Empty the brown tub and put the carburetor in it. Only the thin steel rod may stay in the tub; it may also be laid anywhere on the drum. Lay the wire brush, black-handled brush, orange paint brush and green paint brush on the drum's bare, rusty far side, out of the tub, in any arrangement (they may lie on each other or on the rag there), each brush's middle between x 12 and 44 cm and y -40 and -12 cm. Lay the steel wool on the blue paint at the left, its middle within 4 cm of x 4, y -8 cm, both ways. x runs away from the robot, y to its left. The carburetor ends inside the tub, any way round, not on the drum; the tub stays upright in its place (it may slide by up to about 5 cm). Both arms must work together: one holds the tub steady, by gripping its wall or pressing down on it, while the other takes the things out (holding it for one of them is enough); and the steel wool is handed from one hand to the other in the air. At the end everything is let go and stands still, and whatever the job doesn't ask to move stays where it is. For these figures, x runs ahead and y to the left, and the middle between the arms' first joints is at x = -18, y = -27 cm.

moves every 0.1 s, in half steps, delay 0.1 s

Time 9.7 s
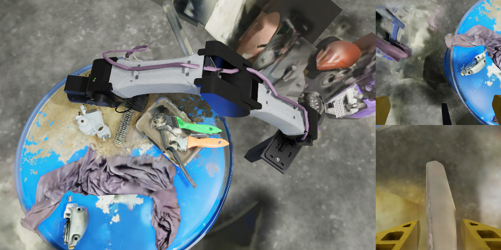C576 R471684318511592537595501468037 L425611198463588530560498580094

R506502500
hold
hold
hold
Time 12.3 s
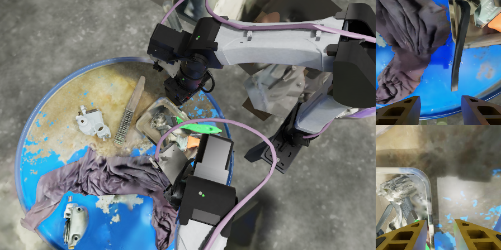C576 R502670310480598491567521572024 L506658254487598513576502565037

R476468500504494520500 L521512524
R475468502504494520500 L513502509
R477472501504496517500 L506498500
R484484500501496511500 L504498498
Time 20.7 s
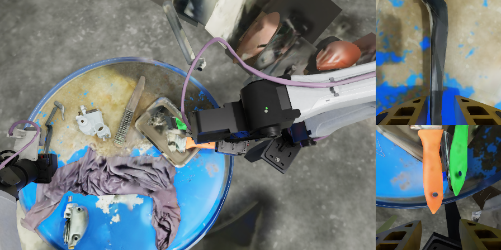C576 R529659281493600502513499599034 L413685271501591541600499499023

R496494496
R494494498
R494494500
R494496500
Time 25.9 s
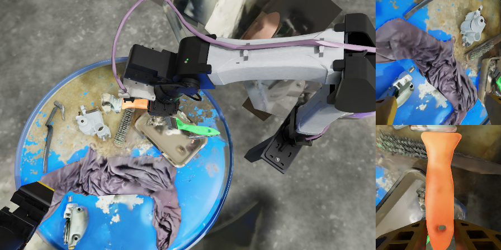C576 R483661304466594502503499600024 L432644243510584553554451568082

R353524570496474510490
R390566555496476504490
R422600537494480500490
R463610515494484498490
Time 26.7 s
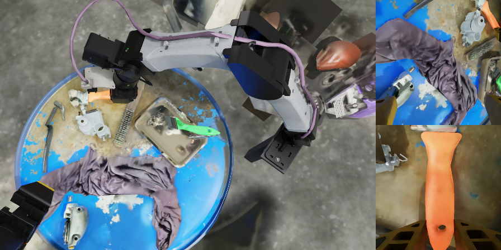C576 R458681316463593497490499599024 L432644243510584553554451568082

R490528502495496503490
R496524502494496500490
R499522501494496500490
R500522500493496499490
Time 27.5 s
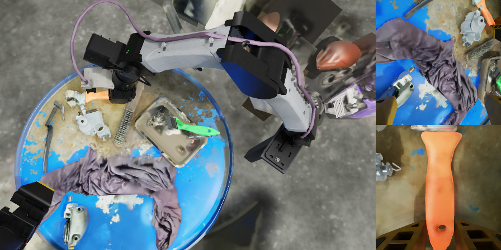C576 R456684317460592495488500599029 L432644243510584553554451568082

R504504498
R504498498
R503498500
hold
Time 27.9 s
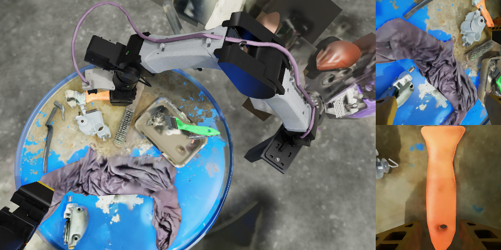C576 R456685317461592495488500599033 L432644243510584553554451568082

hold
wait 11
R500468500
R500440500
R515392492501502499500
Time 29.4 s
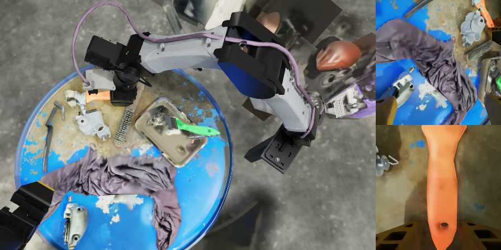C576 R457686317463593494488501599033 L431644243510584553554451568082

R525346487503504500500
R567350463507512498500
R607378445511520494500
R647428425512526484500
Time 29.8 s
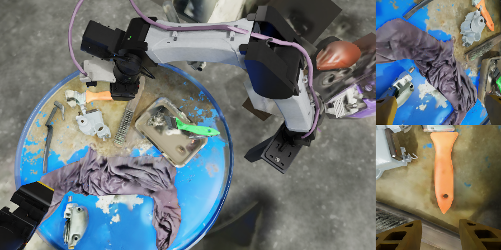C576 R463669315464593497491500600033 L431644243510584553554451568082

R656464417513528477500
R655482424513532477500
R653482433516534479500
R654484438517536481500
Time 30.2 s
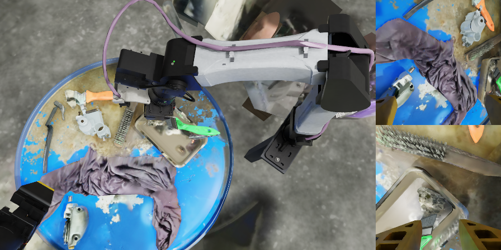C576 R488662300475597504501496600033 L431644243510584553554451568082

R654488438519536482500
R641494446517534483500
R629498454515534484500
R596496473513530488500
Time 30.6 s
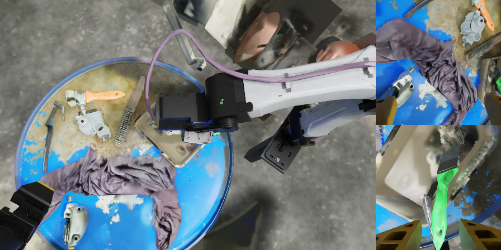C576 R511661288485598513511489599033 L431644243510584553554451568082

R571496486512526492500
R543494500510518495500
R524494506508512497500
R510494509508508499500
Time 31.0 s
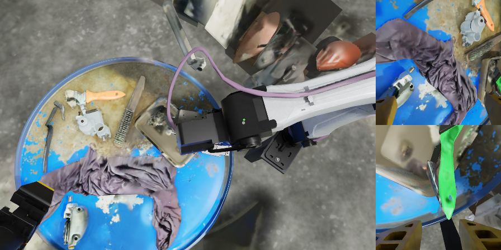C576 R521661283491598516521486597033 L431644243510584553554451568082

R506494508507504501500
R505494507507502501500
R506494505507500501500
R504494504
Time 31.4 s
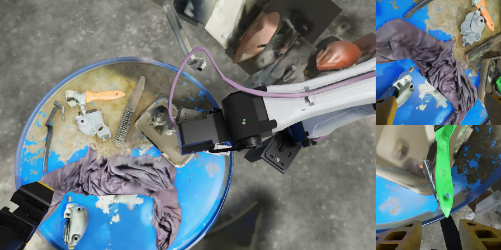C576 R522661284492598518523485596033 L431644243510584553554451568082

R504494504
R502496504
hold
hold
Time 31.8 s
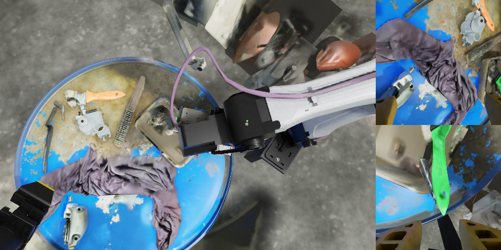C576 R522660285491598520523482596033 L431644243510584553554451568082

hold
hold
R498526506
R495552512499498501500
R494572516
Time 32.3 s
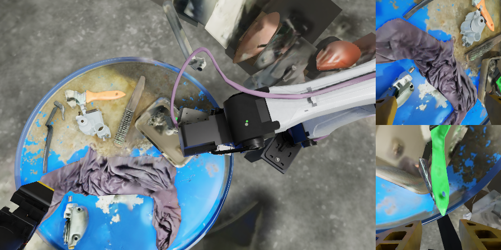C576 R523662285492598520523482596033 L431644243510584553554451568082

R483574517
R474560512498496506500
R472550507498496506500
R476534503498496506500
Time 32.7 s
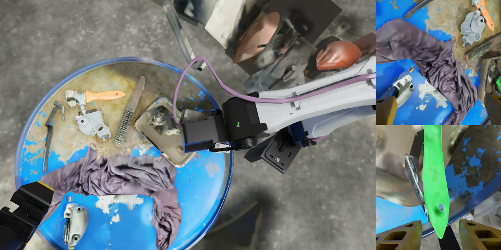C576 R524672287493598521523481596033 L431644243510584553554451568082

R480522501
R484514500499496501466
R489512501499498499466
R493510502499498499478
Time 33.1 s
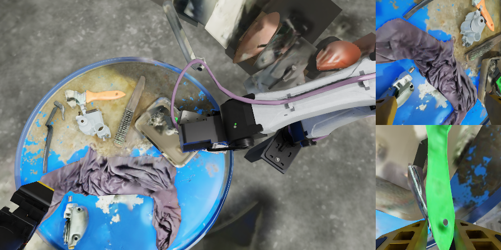C576 R522674288490597520522482596022 L431644243510584553554451568082

R493510502499498499479
R493510502499498499479
R503492500
R508472497
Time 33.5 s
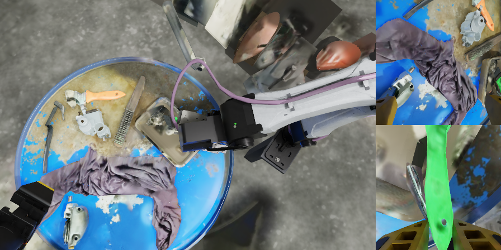C576 R522674288490597521522482596020 L431644243510584553554451568082

R510446495499498510490
R510422495503498521490
R503422497503500530490
R497436497506500527490
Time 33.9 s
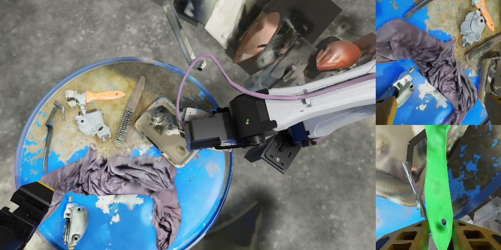C576 R524668288485597521522483596020 L431644243510584553554451568082

R494464500505502515490
R494480500503502508490
R492486501500502506490
R490486499500502506490
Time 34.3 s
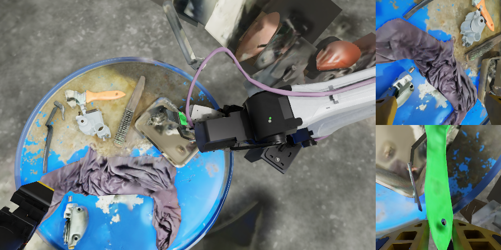C576 R525663288479595523523482596020 L431644243510584553554451568082

R490486499500502506490
R490486499500502506490
R489486498499502507490
R491490498
R494494498
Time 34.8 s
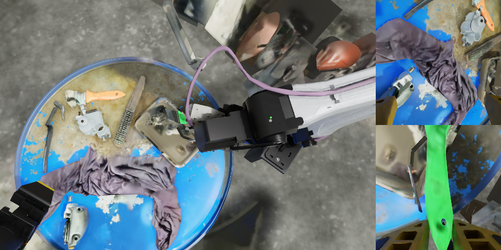C576 R524662288478595523524482595020 L431644243510584553554451568082

R497496497
R497498497
hold
hold
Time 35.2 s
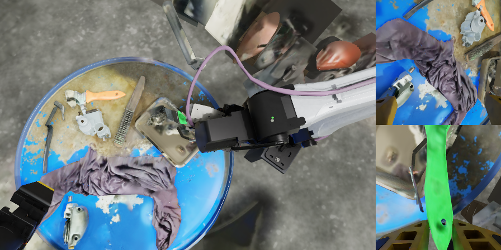C576 R524662288477595523524483595020 L431644243510584553554451568082

hold
R478498513499496501490
R458498527496490502490
R419500549492482503490
R393506563487472502490
R372508569486462504490
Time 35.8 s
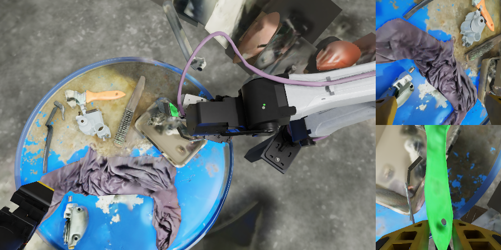C576 R517660294475594522525485596020 L431644243510584553554451568082

R364506566483454507490
R359506562482448508490
R359508562481448510490
R365518562482450508490
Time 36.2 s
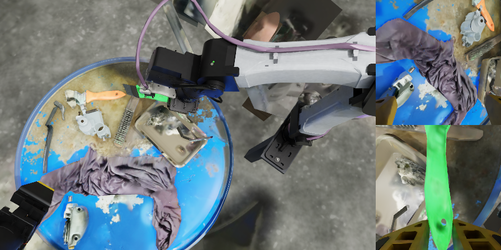C576 R496660308471595513512491599020 L431644243510584553554451568082

R369526560481452507490
R377548557483458504490
R386568557486464501490
R413590544487470497490
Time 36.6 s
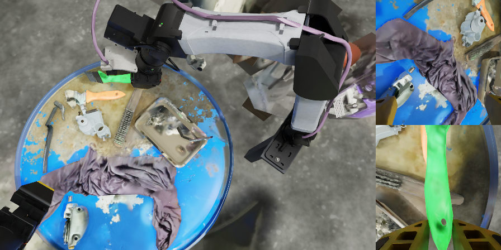C576 R472663321465594503496495600020 L431644243510584553554451568082

R433604534488476495490
R465602515488482495490
R483594504490488499490
R494574498492490501490
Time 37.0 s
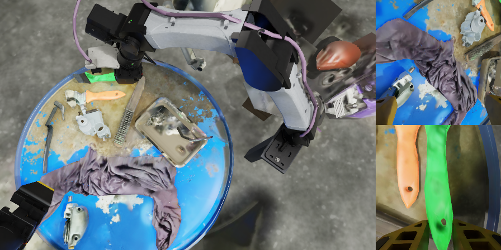C576 R462676328467594499487497599020 L431644243510584553554451568082

R498564496490492502490
R502558494490494499490
R508554494490494496490
R512550492490494496490
